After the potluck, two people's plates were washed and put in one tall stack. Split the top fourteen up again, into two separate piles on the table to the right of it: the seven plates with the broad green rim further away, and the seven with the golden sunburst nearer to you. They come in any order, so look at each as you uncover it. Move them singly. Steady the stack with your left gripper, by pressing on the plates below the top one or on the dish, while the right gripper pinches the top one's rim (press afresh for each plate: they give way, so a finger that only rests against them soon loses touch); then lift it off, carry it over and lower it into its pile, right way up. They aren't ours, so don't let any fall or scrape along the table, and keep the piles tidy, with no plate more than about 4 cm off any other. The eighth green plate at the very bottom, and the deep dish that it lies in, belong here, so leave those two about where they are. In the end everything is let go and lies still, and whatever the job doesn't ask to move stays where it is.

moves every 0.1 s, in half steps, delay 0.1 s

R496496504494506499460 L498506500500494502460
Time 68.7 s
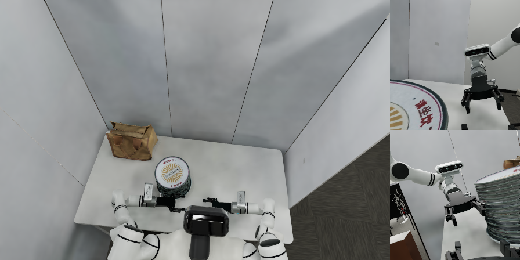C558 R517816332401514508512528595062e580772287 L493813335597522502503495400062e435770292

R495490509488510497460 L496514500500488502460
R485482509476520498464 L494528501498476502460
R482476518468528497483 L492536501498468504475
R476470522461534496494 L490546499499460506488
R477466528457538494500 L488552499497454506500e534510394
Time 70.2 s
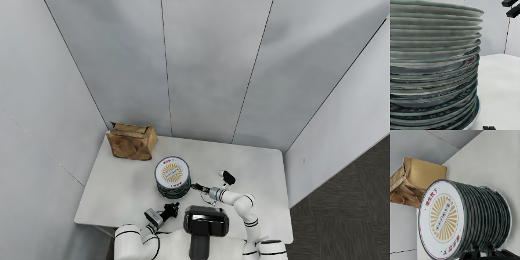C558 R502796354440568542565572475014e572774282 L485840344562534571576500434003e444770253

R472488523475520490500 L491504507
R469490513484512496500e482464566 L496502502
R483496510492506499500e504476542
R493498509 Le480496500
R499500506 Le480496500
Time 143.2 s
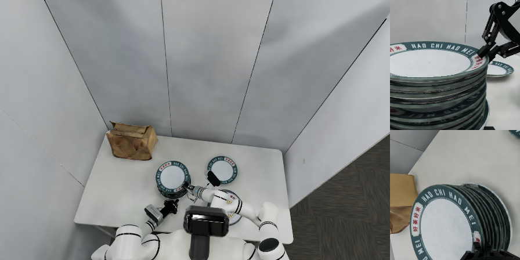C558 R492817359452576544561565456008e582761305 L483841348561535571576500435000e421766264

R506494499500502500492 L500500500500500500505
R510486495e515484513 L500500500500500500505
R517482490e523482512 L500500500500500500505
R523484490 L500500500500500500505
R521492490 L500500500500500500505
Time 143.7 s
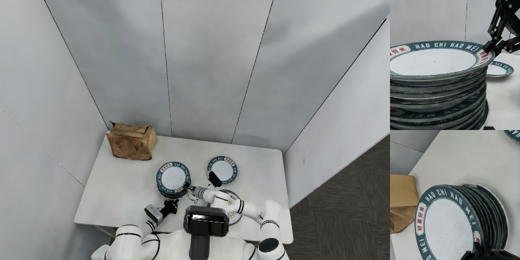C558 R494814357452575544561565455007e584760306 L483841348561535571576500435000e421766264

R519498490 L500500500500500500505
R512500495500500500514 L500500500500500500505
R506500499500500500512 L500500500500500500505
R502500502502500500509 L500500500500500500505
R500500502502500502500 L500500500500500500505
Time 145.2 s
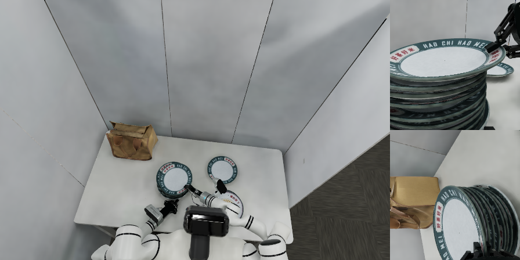C558 R494814358438557554547582467008e592769286 L483841348561535571576500435000e421766264

R498472502 L500500500500500500505
R498488502e497504492 L500500500500500500505
R498494502e497506490 L500500500500500500505
R494492501 L500500500500500500505
R496492500 L500500500500500500505
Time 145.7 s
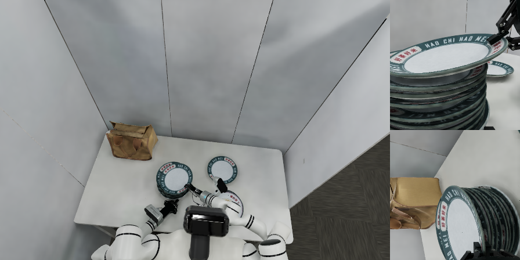C558 R494812358439557554548582467008e592769286 L483841348561535571576500435000e421766264

R496492502 L500500500500500500505
R496494502 L500500500500500500505
R498496502 L500500500500500500505
L500500500500500500505
L500500500500500500505
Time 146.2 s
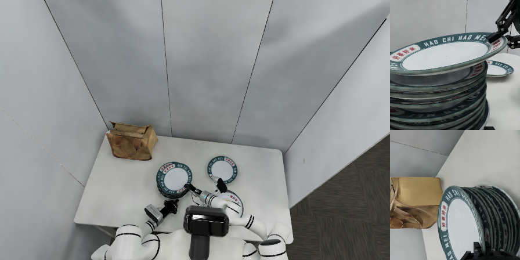C558 R494811358438557554547582468008e593768286 L483841348561535571576500435000e421766264

L500500500500500500505
R510480503 L500500500500500500505
R523462506 L500500500500500500505
R554456519500504502493 L500500498500500500505
R581460525498508502493e553474491 L501500494500500500505
R600468533500510500493e563468482 L501500492500500500505
R601476527496508500493 L503500492500500500505
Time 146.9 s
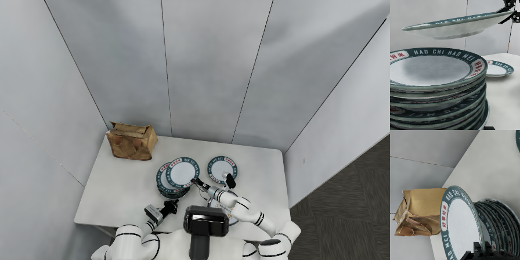C558 R508800363439555557543584466008e602762286 L483841347561535571576500435000e421766263

R605488530498508500493 L503500494500500500505
R608498536500510500493e562452474 L504500496500502500505
R608526534496510502493e549460469 L502500498500502500505
R605542530496510502493 L502500498500500500505
R597556527496512504493 L500502498500500500505
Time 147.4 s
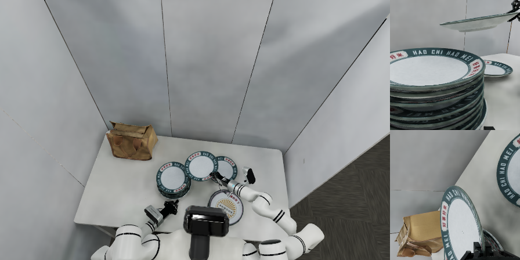C558 R533802371441554560539584462008e616752282 L483840346561535571576500435000e421766263

R589560530498512504493 L502500498500500500505
R587564532498512502493 L502500500500500500505
R582554540500514502493 L500500500500500500505
R551532527499508506493e463586443 L500500500500500500505
R536558501492508517493e445594447 L500500500500500500505
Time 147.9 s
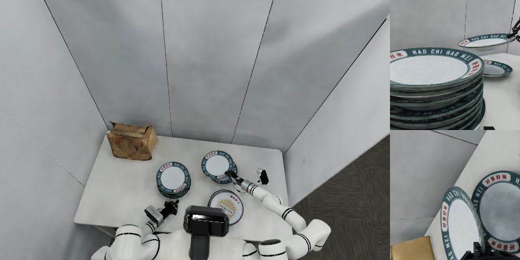C558 R554815380448553566537584462008e617749282 L484840346561535571576500435000e421766263

R540588494489508513493 L500500500500500500505
R530578503493508511493 L500500500500500500505
R510566503497502508493 L500500500500500500505
R494548499497498506493 L500500500500500500505
R488532499497500506493 L500500500500500500505
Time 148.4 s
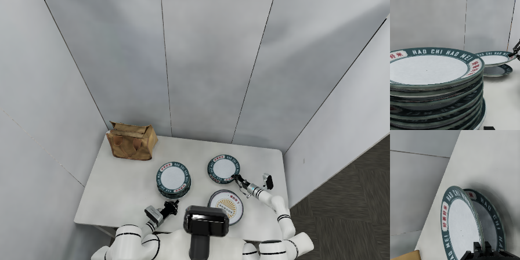C558 R563834380448554566532584457008e605764278 L484840346561535571576500435000e421766263

R491526495 L500500500500500500505
R499530490 L500500500500500500505
R499524490 L500500500500500500505
R495514492 L500500500500500500505
R496502496498498500514 L500500500500500500505
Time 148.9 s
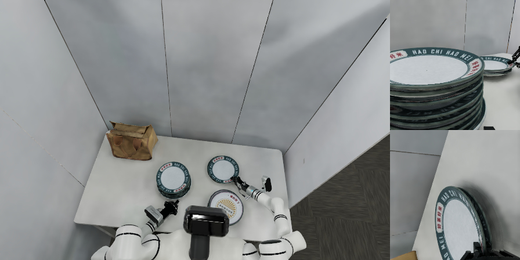C558 R563839380447553566531585457008e602765280 L484840346561535571576500435000e421766263

R496496498496498498507 L500500500500500500505
R498490498489498491513 L500500500500500500505
R504492496482498484508 L500500500500500500505
R514490495482496480508 L500500500500500500505
R522492494482496478500 L500500500500500500505
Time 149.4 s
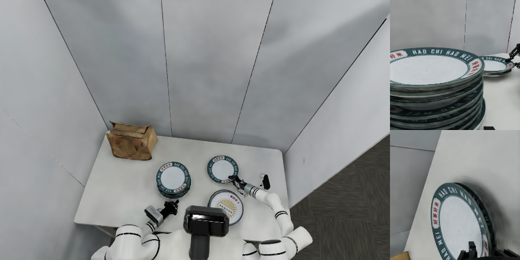C558 R561838379451564559536576446023e608759283 L484840346561535571576500435000e421766263

R526490494482496480500 L500500500500500500505
R529486491484496479500 L500500500500500500505
R534486481491498485500 L500500500500500500505
R538484476497498490500e525472486 L500500500500500500505
R530498479495500494500e514492483 L500500500500500500505
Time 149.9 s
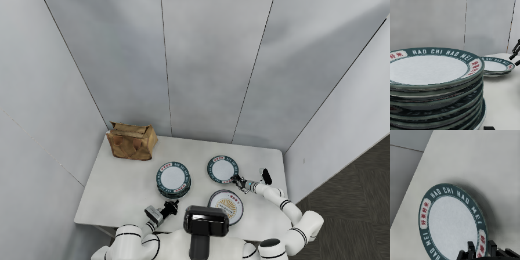C558 R565834375458576550545565439025e617745291 L484840346561535571576500435000e421766263

R515506487 L500500500500500500505
R505504493 L500500500500500500505
R505504493 L500500500500500500505
R505504493 L500500500500500500505
R505504493 L500500500500500500505
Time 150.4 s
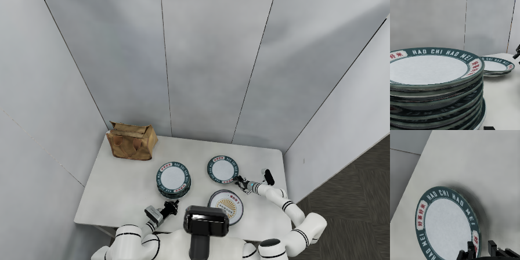C558 R567834374459577549546564439025e618745289 L484840346561535571576500435000e421766263

R504504496 L500500500500500500505
R504504498 L500500500500500500505
L500500500500500500505
L500500500500500500505
L500500500500500500505
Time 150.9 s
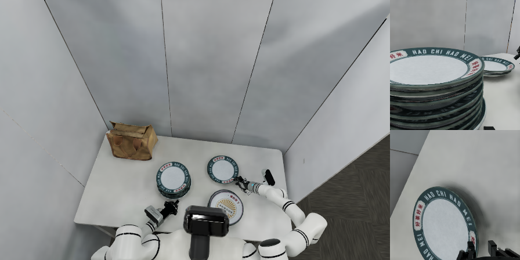C558 R568835373459577549547563438025e619744289 L484840346561535571576500435000e421766263

L500500500500500500505
R479482494500500500489 L500500500500500500505
R459462488500498500489 L500500500500500500505
R435444490506490497492 L500500500500500500505
R421442489508488495500 L500500500500500500505
R404454483507486493500 L500500500500500500505
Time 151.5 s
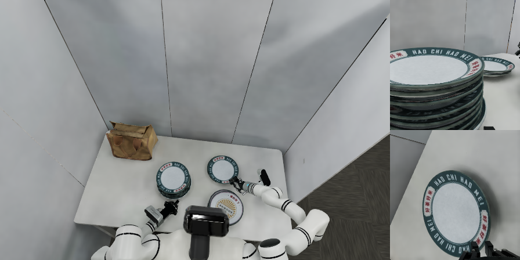C558 R554825370458577548547564439014e618741292 L484840346561535571576500435000e421766263

R400466481506486495500 L500500500500500500505
R389478476504486498500 L500500500500500500505
R387480476504488498500e445566515 L500500500500500500505
R383484475504488498500e433568516 L498500502500500500505
R381488469502488500500 L498500504500500500505
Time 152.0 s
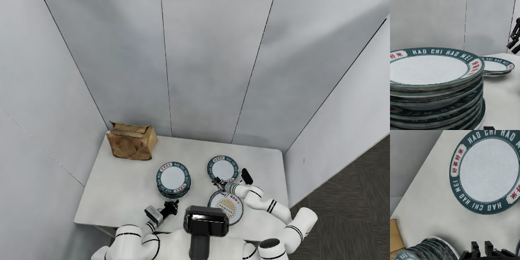C558 R528819365456577546555564446014e608750297 L484841346561535571576500435000e421766263

R379484473504488500500 L499500506500500500505
R379482475504488500500 L497500506500500500505
R391484476502490500500e415540518 L497500506500500500505
R408488479502492500500e421534509 L496500504500500500505
R428494481 L498500504500500500505
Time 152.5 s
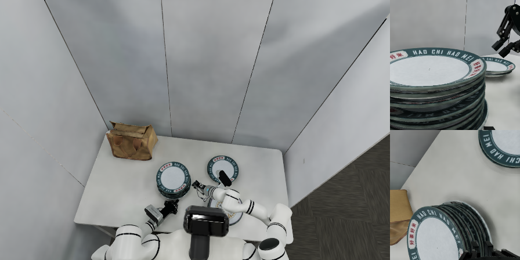C558 R502816359454577545559564452014e591760302 L483840347562535571575500434000e421766264

R443494487 L496500504500500500505
R471498495 L496500502500500500505
R488498497 L498500502500500500505
L498500502500498500505
L498500502500498500505
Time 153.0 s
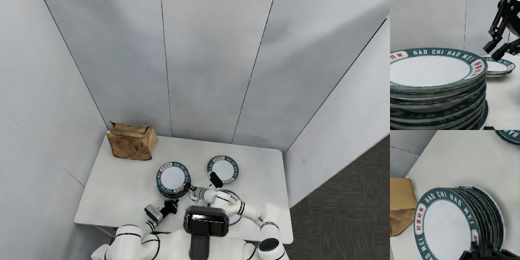C558 R495815357453576544560565452014e583762304 L483841348562535571575500434000e421766264

L498500502500500500505
L498500502500500500505
L498500502500500500505
L498500502500500500505
L498500502500498500505
L498500502500498500505
L498500500500498500505
L498500500500500500505
L498500500500500500505
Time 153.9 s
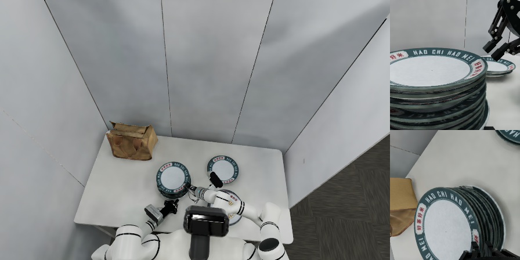C558 R494815357453576544560565452014e583762304 L483841348562535571575500434000e421766264

R494512505 L500500502500500500505
R489522511 L500500500500500500505
R487520509 L500500500500500500505
R487514507 L500500500500500500505
R490510503500500500486e499488514 L500500500500500500505
R494504501500500500486e505484516 L500500500500500500505
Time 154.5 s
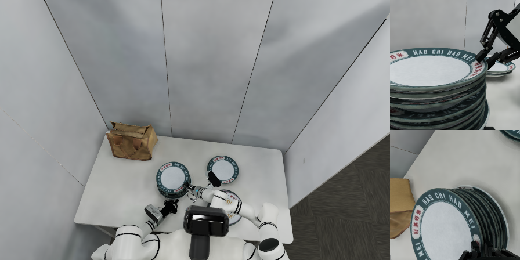C558 R492820360453576544559564452008e581762304 L483841348562535571575500434000e421766264

R502502502502498500493 L500500500500500500505
R502502500500498500493 L500500500500500500505
R506494495500500500492 L500500500500500500505
R509486493 L500500500500500500505
R515484489e519488506 L500500500500500500505
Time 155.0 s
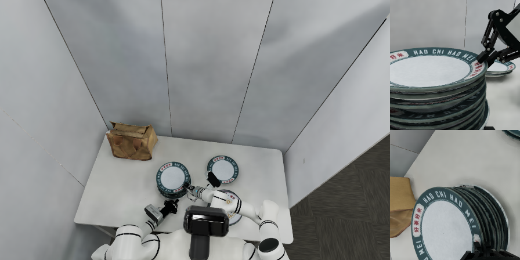C558 R493819359453576544560565453008e583760306 L483841348562535571575500434000e421766264

R519486486e524488504 L500500500500500500505
R519492488 L500500500500500500505
R519498488 L500500500500500500505
R511500493500500500514 L500500500500500500505
R506502499498500500513 L500500500500500500505
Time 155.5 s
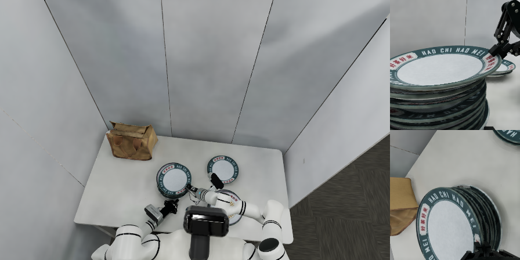C558 R496816356452576545560565453008e587759305 L483841348562535571575500434000e421766264

R502502500500500500510 L500500500500500500505
R500500502502500502500 L500500500500500500505
R494504503511500513500 L500500500500500500505
R490506505518498522500 L500500500500500500505
R495510507519500526500 L500500500500500500505
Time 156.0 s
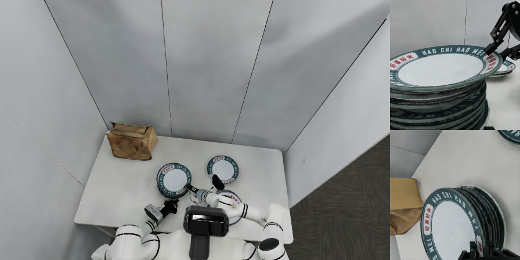C558 R494817357446568549554573459018e589762300 L483841348562535571575500434000e421766264

R497510510521500526500 L500500500500500500505
R500510502511500513481 L500500500500500500505
R500504498502500504481e488522461 L500500500500500500505
R498498496500500500491e485520469 L500500500500500500505
R497498494494504503492 L500500500500500500505
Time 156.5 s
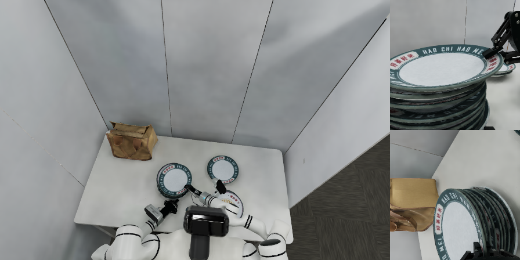C558 R494818359439557556546582467008e592768287 L483841348562535571575500434000e421766264

R497482494498500502492 L500500500500500500505
R498466496500500502492 L500500500500500500505
R498472500e495504494 L500500500500500500505
R498488500e495506492 L500500500500500500505
R496496498 L500500500500500500505
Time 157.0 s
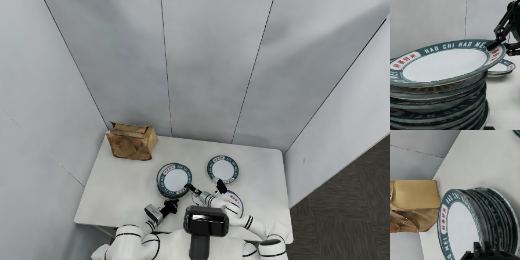C558 R495815358440558555546582465008e591769286 L483841348562535571575500434000e421766264

R494492499 L500500500500500500505
R494492499 L500500500500500500505
R494492499 L500500500500500500505
R494494499 L500500500500500500505
R496496500 L500500500500500500505
L500500500500500500505
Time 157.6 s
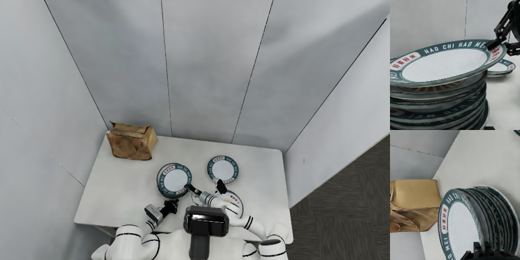C558 R494814358439557555546582466008e592769286 L483841348562535571575500434000e421766264

L500500500500500500505
L500500500500500500505
R510480503 L500500500500500500505
R519462506 L500500500500500500505
R552454519500504500493 L500500498500500500505
R579460527498506500493e550476493 L501500494500500500505
R598470535500508498493e559470482 L501500492500500500505
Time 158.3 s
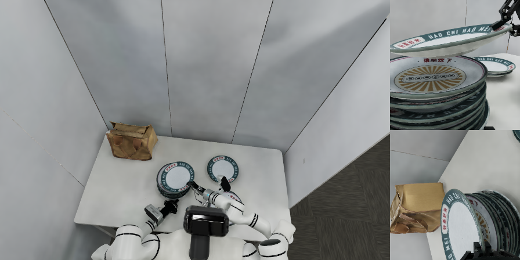C558 R503804362439556556544583466008e599764287 L483841348561535571576500435000e421766264

R599482529498510500493 L503500490500500500505
R603490532500508500493 L505498491500502500505
R608496536500508502493 L505498493500502500505
R612510536498510500493 L505500493500502500505
R612520538500510500493e548450481 L505502493500502500505
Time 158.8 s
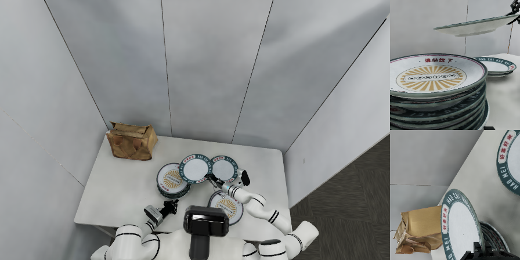C558 R527801370442555560539584462008e614752285 L483840347561535571576500435000e421766263

R604534534500510500493e537452488 L505502493500502500505
R600544533498512504493 L506500495500502500505
R594550533500510502493 L506500495500502500505
R597544547502512502493e498392603 L504500498500500500505
R588536556508510501493e479456572 L502500498500500500505
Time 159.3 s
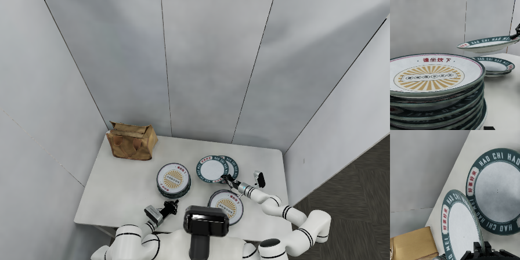C558 R552818375446556563532582454008e621737291 L483840346561535571576500435000e421766263

R565540546512502499493 L500500500500500500505
R538558521 L500500500500500500505
R521558512 L500500500500500500505
R503540510e480548496 L500500500500500500505
R500536502 L500500500500500500505
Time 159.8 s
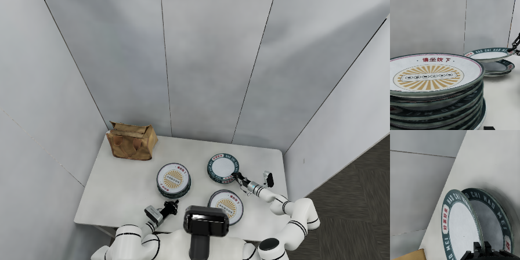C558 R563829382447553566532585458008e614739300 L483840346561535571576500435000e421766263

R503536494 L500500500500500500505
R507534493 L500500500500500500505
R507528493 L500500500500500500505
R507518493e500518482 L500500500500500500505
R506508497496502496514e510506481 L500500500500500500505
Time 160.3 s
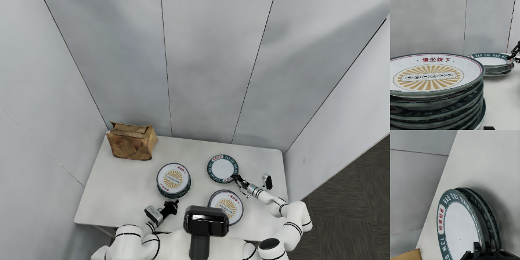C558 R562835381446552566531585458008e612744300 L483840346561535571576500435000e421766263

R508504497495502494507 L500500500500500500505
R508494501487502487513 L500500500500500500505
R513490505478502480508 L500500500500500500505
R521488506478500478508 L500500500500500500505
R526490504480500478500 L500500500500500500505
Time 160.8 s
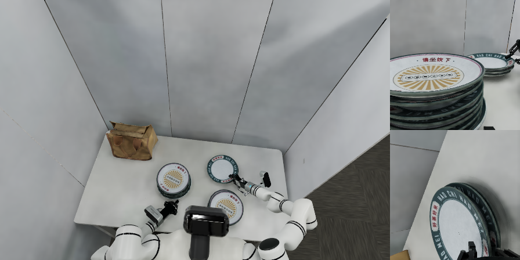C558 R561834379452566557539575446024e614736302 L483840346561535571576500435000e421766263

R526490500482500480500e495440533 L500500500500500500505
R528490493484500479500 L500500500500500500505
R535488485492496483500 L500500500500500500505
R540484478501494488500 L500500500500500500505
R535490489501500494500 L500500500500500500505
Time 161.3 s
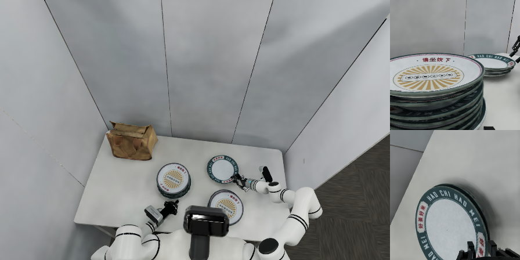C558 R565831375459578547548563438025e614725307 L483840346561535571576500435000e421766263

R524500500 L500500500500500500505
R513500505 L500500500500500500505
R511502505 L500500500500500500505
R513502505 L500500500500500500505
R513502505 L500500500500500500505
R508502503 L500500500500500500505
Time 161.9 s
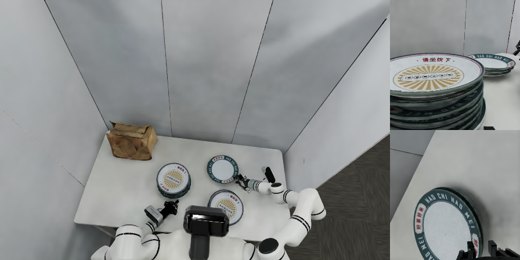C558 R567831374460578548548562438025e616723306 L483840346561535571576500435000e421766263

R506500501 L500500500500500500505
L500500500500500500505
L500500500500500500505
L500500500500500500505
L500500500500500500505
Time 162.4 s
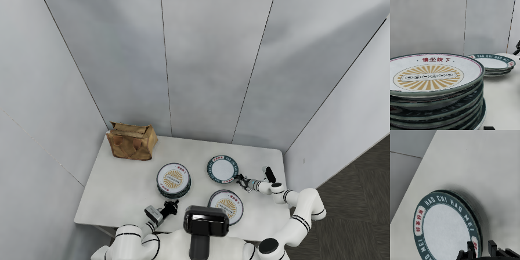C558 R568831375461578548548562438025e616723306 L483840346561535571576500435000e421766263

R475492492500500500488 L500500500500500500505
R450482485500498500488 L500500500500500500505
R420470483502494500492 L500500500500500500505
R406466485504492500500 L500500500500500500505
R394468480502492502500 L500500500500500500505
